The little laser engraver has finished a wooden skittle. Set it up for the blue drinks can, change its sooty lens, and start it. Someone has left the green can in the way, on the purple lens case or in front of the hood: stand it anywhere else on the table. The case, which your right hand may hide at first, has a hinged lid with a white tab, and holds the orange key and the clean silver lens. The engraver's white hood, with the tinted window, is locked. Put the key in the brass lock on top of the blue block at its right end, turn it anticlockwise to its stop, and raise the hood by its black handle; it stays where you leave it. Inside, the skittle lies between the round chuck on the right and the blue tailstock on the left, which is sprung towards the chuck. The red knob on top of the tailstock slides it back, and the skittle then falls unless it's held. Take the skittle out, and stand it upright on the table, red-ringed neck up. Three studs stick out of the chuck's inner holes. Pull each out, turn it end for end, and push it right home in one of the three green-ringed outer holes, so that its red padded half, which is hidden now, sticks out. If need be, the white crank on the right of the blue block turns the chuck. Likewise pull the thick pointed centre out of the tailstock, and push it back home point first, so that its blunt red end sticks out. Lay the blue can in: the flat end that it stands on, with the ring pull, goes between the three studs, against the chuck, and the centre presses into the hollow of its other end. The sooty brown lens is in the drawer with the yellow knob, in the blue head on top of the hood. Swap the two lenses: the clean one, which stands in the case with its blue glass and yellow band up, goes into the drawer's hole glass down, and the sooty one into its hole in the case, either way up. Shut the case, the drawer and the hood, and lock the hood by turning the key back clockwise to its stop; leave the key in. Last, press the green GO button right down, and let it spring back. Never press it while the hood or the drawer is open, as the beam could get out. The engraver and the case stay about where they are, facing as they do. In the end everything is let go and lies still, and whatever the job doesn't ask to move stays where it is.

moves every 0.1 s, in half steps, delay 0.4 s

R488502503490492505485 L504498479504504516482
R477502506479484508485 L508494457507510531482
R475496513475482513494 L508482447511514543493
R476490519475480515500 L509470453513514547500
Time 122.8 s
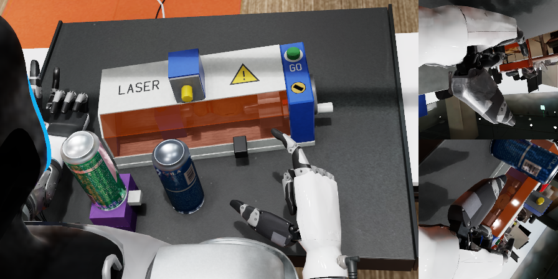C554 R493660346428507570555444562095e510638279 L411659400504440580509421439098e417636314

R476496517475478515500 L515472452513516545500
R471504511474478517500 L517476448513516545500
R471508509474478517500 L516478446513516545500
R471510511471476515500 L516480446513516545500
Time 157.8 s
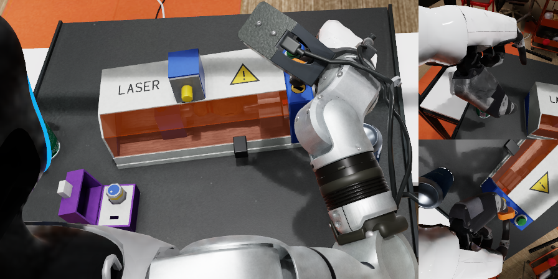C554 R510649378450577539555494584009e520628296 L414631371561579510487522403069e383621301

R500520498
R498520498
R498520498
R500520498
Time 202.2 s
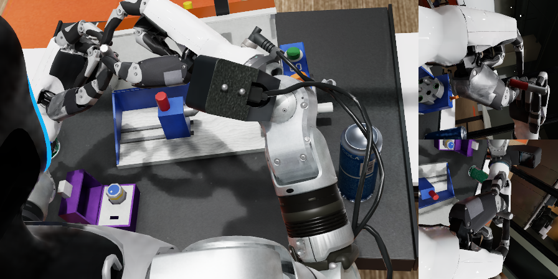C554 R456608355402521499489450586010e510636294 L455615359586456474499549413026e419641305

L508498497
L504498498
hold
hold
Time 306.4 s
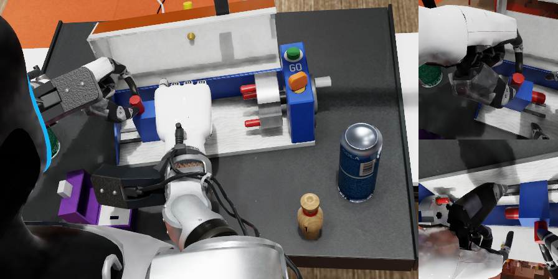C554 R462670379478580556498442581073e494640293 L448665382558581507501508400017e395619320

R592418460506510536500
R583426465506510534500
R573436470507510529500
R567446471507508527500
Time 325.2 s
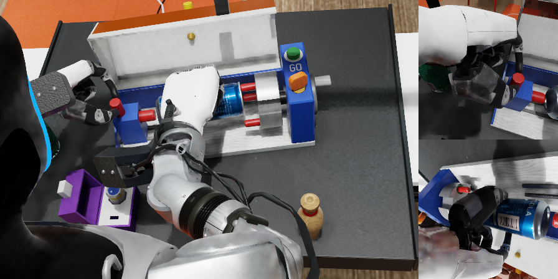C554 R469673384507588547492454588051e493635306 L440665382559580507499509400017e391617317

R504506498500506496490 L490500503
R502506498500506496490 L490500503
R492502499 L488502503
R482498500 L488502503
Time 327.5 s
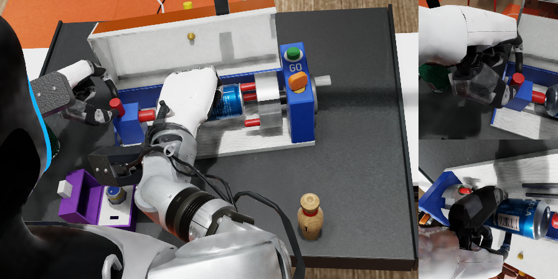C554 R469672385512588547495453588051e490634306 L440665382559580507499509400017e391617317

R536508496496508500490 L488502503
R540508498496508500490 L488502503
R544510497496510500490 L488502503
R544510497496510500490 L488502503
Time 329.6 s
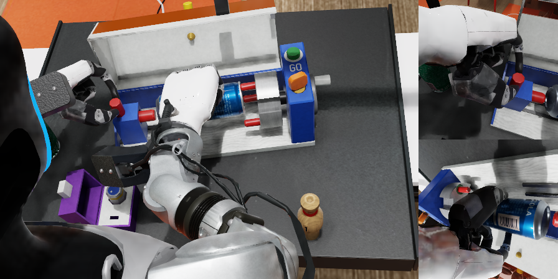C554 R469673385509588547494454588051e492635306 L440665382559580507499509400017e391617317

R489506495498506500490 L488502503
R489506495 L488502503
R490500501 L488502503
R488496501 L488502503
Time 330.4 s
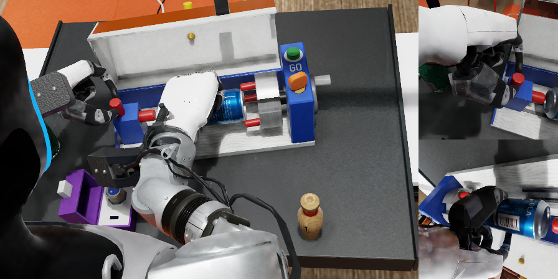C554 R470674384513588545498455589051e489634306 L440665382559580507499509400017e391617317

R490498501 L488502503
R494498501 L488502503
R496498500 L486502503
L488502503
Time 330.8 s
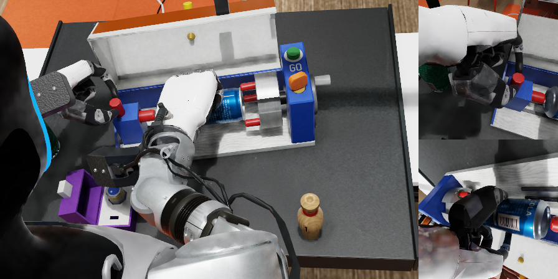C554 R469674384513588545497455589051e488634306 L440665382559580507499509400017e391617317

L488502503
L486502503
L488502503
R506500501 L488502503
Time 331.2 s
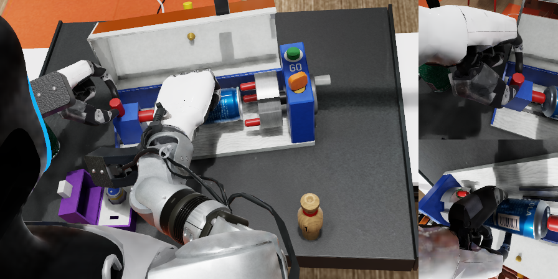C554 R468674384512588545497455589051e489634306 L440665382559580507499509400017e391617317

R512498503 L486502503
R516500502 L488502503
R518502500 L488502503
R516504496 L486502503
R522508496 L488502503
R526510495 L488502503
R526510495496504500490 L486502503
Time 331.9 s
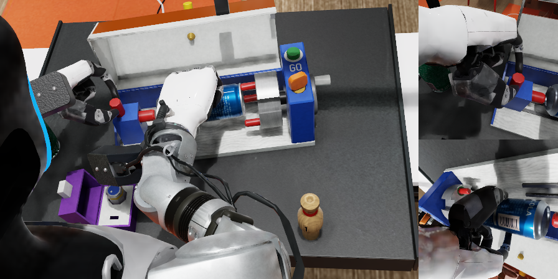C554 R470672385512588547495454588051e490634306 L440665382559580507499509400017e391617317

R530510497496506500490 L486502503
R534510496496508500490 L488502503
R540510498498510500490 L488502503
R544510497498510498490 L486502503
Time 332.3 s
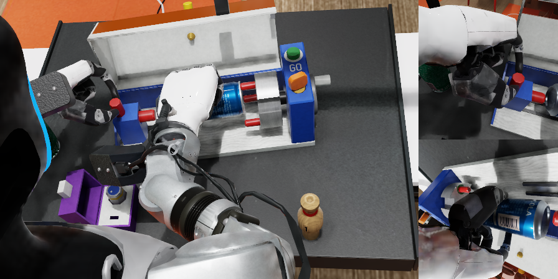C554 R469672385510588547494454588051e492635306 L440665382559580507499509400017e391617317

R542512498496510498490 L486502503
R542510498496512498490 L488502503
R542512498496514498490 L488502503
R544512497498514498490 L486502503
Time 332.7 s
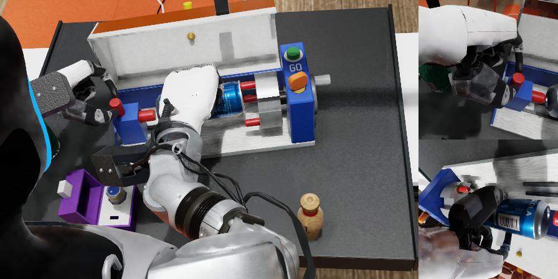C554 R469672385508588547492454588051e493635306 L440665382559580507499509400017e391617317

R542512498498514498490 L488502503
R542512498498514498490 L488502503
R544512497496514498490 L486502503
R544512497496514498490 L488502503
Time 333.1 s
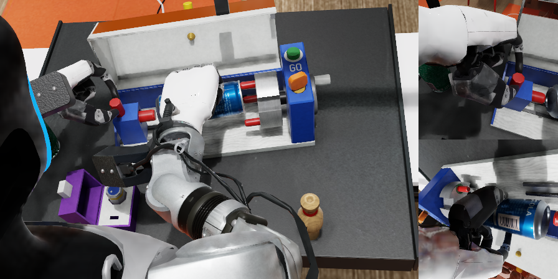C554 R469672384508588547492454588051e493635306 L440665382559580507499509400017e391617317

R530510499496512498490 L488502503
R520510498498512498490 L486502503
R514510497498510498490 L488502503
R510506499498508498490 L488502503
R504504500 L486502503
R502504498500504498490 L488502503
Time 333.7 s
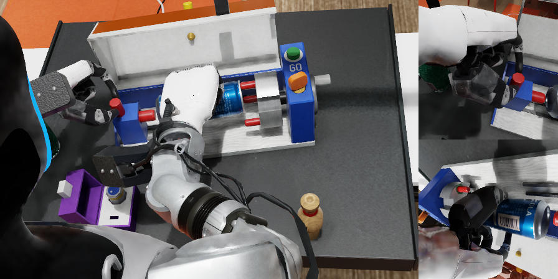C554 R469672384508588547493454588051e493635306 L440665382559580507499509400017e391617317

R500504498 L488502503
R496506496498504498490 L486502503
R491512495496506498490 L488502503
R496510496498506496490 L488502503
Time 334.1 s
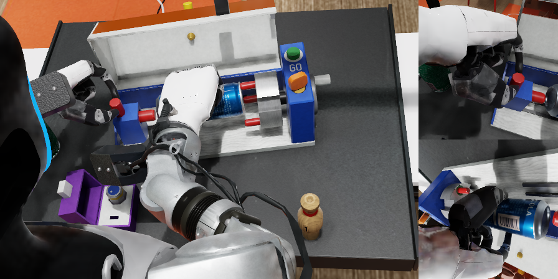C554 R469672384510588546495454589051e491635306 L440665382559580507499509400017e391617317

R504508498498504496490 L486502503
R508504499 L488502503
R504502500 L488502503
R504502500 L486502503
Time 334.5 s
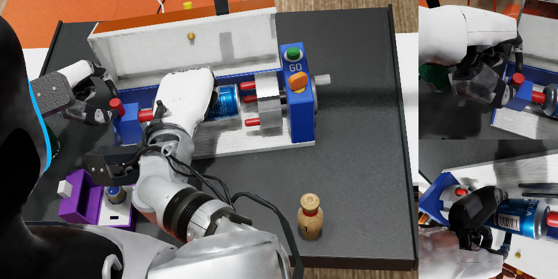C554 R467673384511589545496455589051e489634306 L440665382559580507499509400017e391617317

R504502500 L486502503
R504502500 L488502503
R504502500 L486502503
R504502500 L486502503
L488502503
L488502503
L486502503
R506502499 L488502503
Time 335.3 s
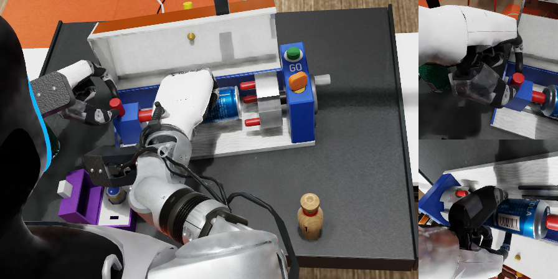C554 R468673384512588545496455589051e488634306 L440665382559580507499509400017e391617317

R512502501500502502490 L488502503
R516502500 L486502503
R516502500 L486502503
R520502500 L486502503
R524502499 L488502503
R526504497 L488502503
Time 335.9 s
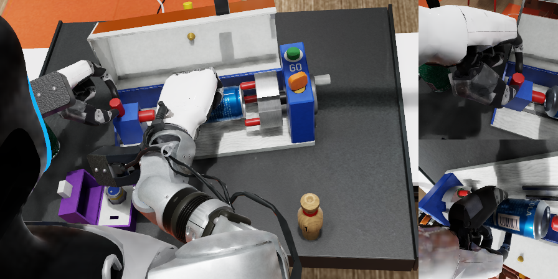C554 R470673384513588545496455589051e489634306 L440665382559580507499509400017e391617317

R530504499500506502490 L486502503
R536504500500508502490 L488502503
R540504500498510500490 L488502503
R544504499498510500490 L486502503
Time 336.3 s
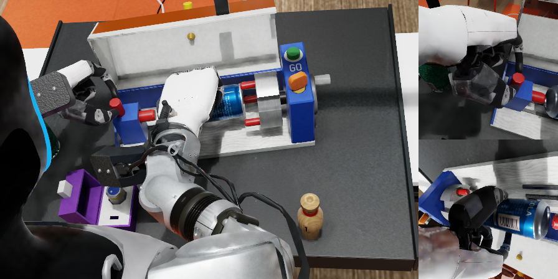C554 R470673384510588546494455589051e491635306 L440665382559580507499509400017e391617317

R544506499500512500490 L488502503
R542506502500514500490 L488502503
R544506501500516500490 L486502503
R544506501498514498490 L488502503
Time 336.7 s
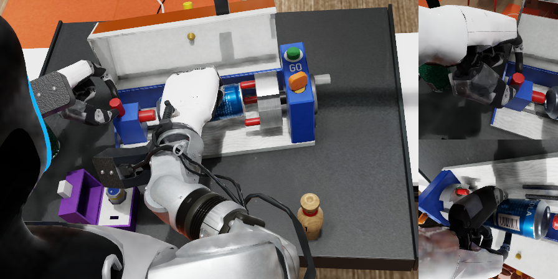C554 R470673384508588546492455589051e493635306 L440665382559580507499509400017e391617317

R544506501498514500490 L488502503
R544506501500514500490 L486502503
R542504502500514500490 L488502503
R544506501500516498490 L488502503
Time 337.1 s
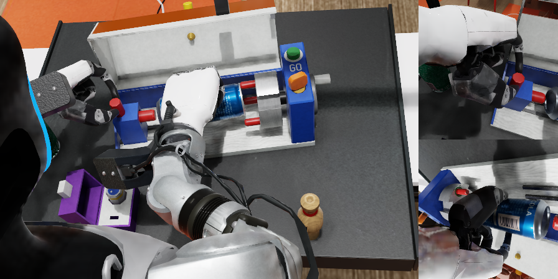C554 R470673384508588546491454589051e493635305 L440665382559580507499509400017e391617317

R532506501500514498490 L486502503
R522504500500512498490 L488502503
R516504498498510498490 L488502503
R510504497498506498490 L486502503
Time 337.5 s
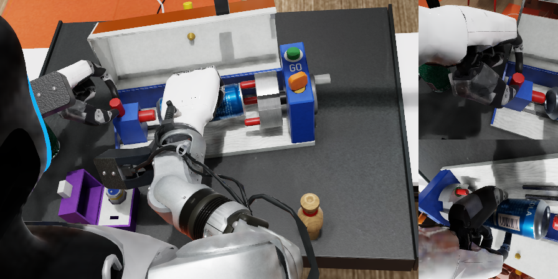C554 R470673384507588546491454589051e493635305 L440665382559580507499509400017e391617317

R504504498 L488502503
R500504498 L488502503
R500504498500504500490 L486502503
R496504496500504500490 L488502503
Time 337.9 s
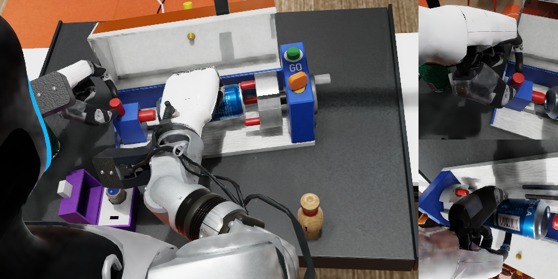C554 R470673384509588546493454589052e492635306 L440665382559580507499509400017e391617317

R491504495500508500490 L488502503
R494504497500506500490 L486502503
R496500498 L488502503
R496496500 L488502503
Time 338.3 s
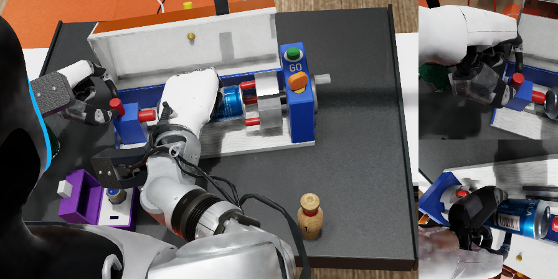C554 R469674384511588546494455589052e491635306 L440665382559580507499509400017e391617317

R498496502 L486502503
R496498500 L488502503
R496498500 L488502503
L486502503
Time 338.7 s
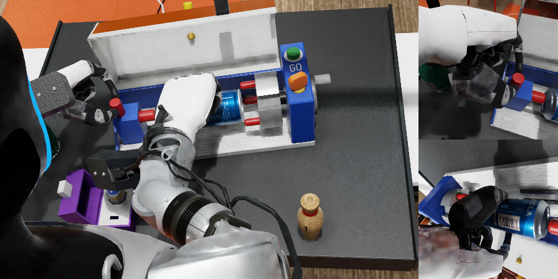C554 R469674383512589545496455589052e489635306 L440665382559580507499509400017e391617317

L488502503
L486502503
L486502503
R498500500500500502490 L488502503
R498498502499498506490 L486502503
L486502503
L488502503
R506508497 L486502503
R512508497 L486502503
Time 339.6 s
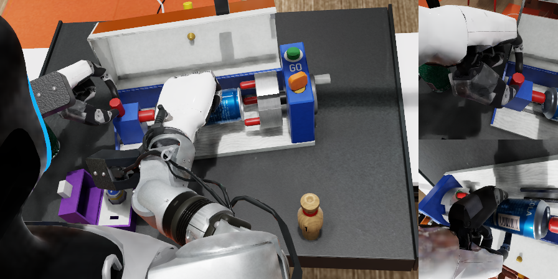C554 R469674384512588546496454589052e489635306 L440665382559580507499509400017e391617317

R514506497 L488502503
R512504497 L488502503
R510504497 L486502503
R512504499 L488502503
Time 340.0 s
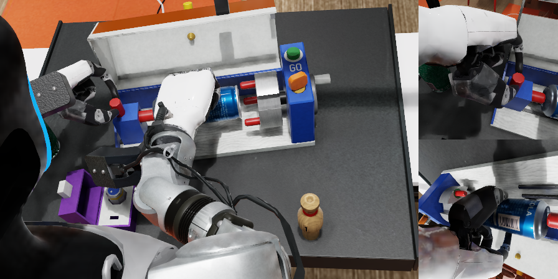C554 R468673384510588546496454589052e490635306 L440665382559580507499509400017e391617317

R516504500 L488502503
R520504500 L486502503
R522504500 L486502503
R520504500 L488502503
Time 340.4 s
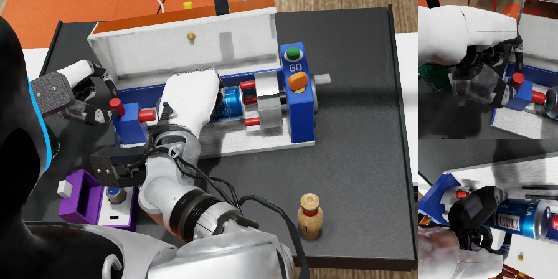C554 R470673384509588546496454589052e491635305 L440665382559580507499509400017e391617317

R516502500 L488502503
R514502501 L486502503
R514502501 L488502503
R516502500 L488502503
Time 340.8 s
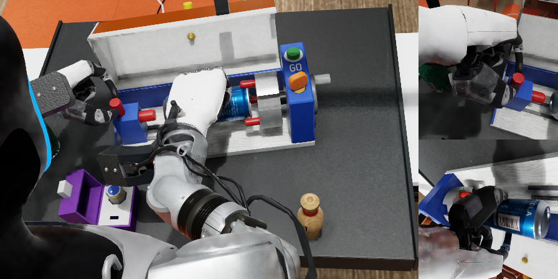C554 R473674384510589545496455589052e493635305 L440665382559580507499509400017e391617317

R512502499 L486502503
R506502499 L488502503
R506502499 L488502503
R506502499 L486502503
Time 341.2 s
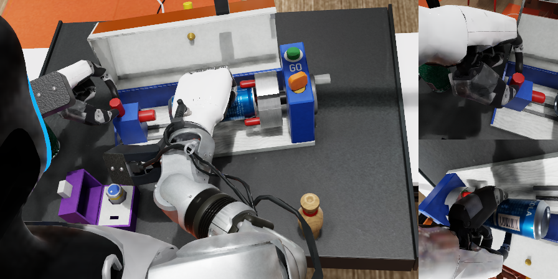C554 R475674384509589545496455589052e495635305 L440665382559580507499509400017e391617317

R504500500 L488502503
R504502500 L488502503
R504502500 L486502503
R504502500 L486502503
L488502503
L488502503
L502502504498494502490
L515502505498494502490
L517502506498494504490
L513502507500496504490
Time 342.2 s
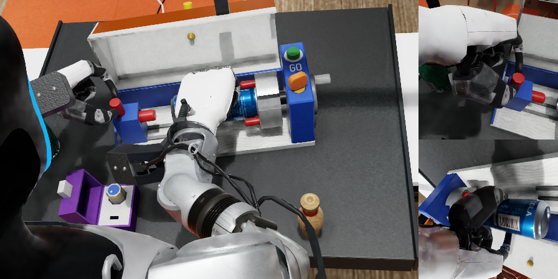C554 R475674384509589545496455589052e495635305 L440665382559580507499509400017e391617317

L511502505
L509502505500496504490
L507502505500494504490
L507502505
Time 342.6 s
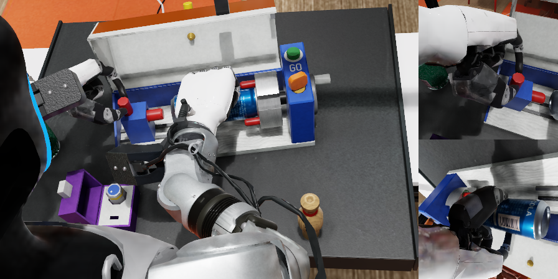C554 R475674384509589545496455589052e495635305 L444665382559581506500508400017e393618319

L507502505
L507502505
L500502504
L494502505
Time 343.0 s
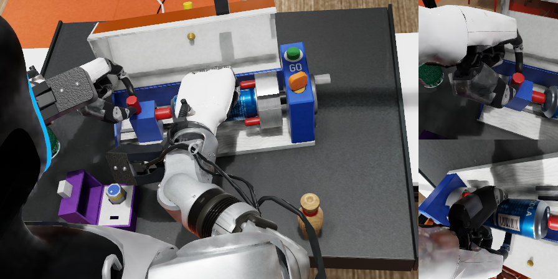C554 R475674384509589545496455589052e495635305 L447665382559581507501508400017e395619320

L492502505
L492502505
L492502505
L492502505
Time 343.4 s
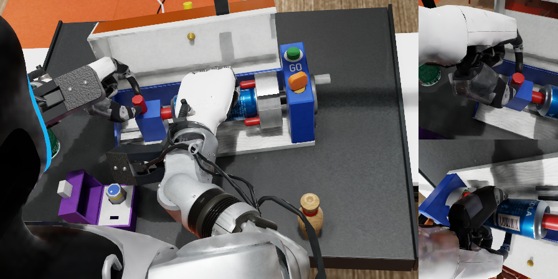C554 R475674384509589545496455589052e495635305 L449665382558581507501508400017e396619320

L492502505
L492502505
R500500500500500498518 L492502505500498502525
R500500500500500498518 L492502503500498502525
R502500500500502498515 L494502503500498502516
R496500500500498498506 L513498493498506498505
R494502499 L519498490498506496500
R492500499 L515500492498506496500
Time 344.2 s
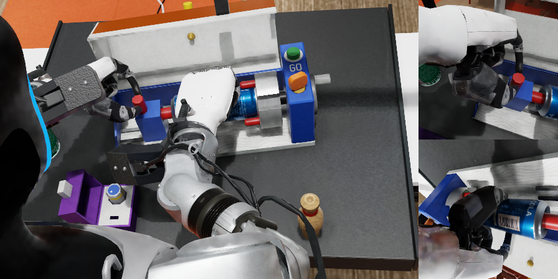C554 R476674384510589545498455589057e495635305 L446666384556582510505509400030e396619320

R494500501 L510500495
R494500499 L506502495
L502502498
hold
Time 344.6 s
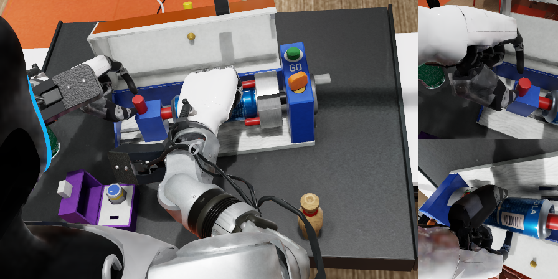C554 R476674384511588546497455589059e495635305 L447665383557582509503509400031e396619321

hold
R497480490 L487484495
R496462480 L475464495500502502500
R491440475504500502500 L468450485503512510500
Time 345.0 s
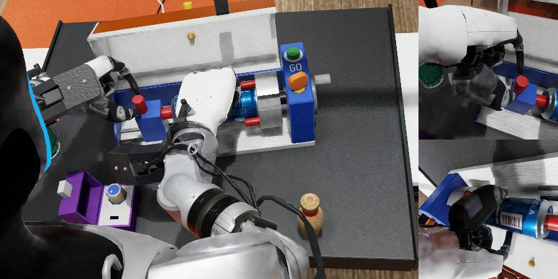C554 R476674384511589545496455589059e496635305 L448665383557582508502508400031e395619320

R493434475504500502500 L466448479506522517500
R492426483510500501500 L473458477506526521500
R491418493514500501500 L481470476506528521500
R496426498514502503500 L488480479504524518500
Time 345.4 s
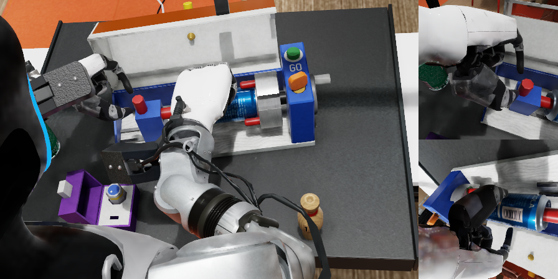C554 R474668382510588546496455589059e498635305 L444661382555583507500508400031e392615320

R497426508516500502500 L484484484506522517500
R502426518520502500500 L484484484506520519500
R505422524520502500500 L482484484506520519500
R516430539522504500500 L482486482506520519500
